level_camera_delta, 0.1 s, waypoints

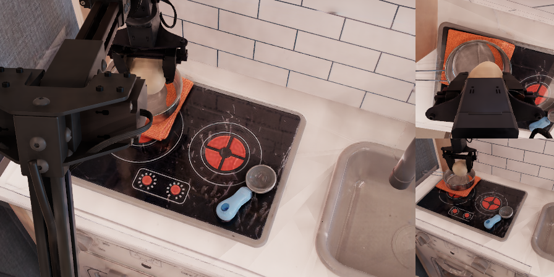R -72 538 442, 2 100 1, 99 -2 -12, 45. Camera 606, 0 84 54, 100 0 0

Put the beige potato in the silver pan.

R495498500498500502455
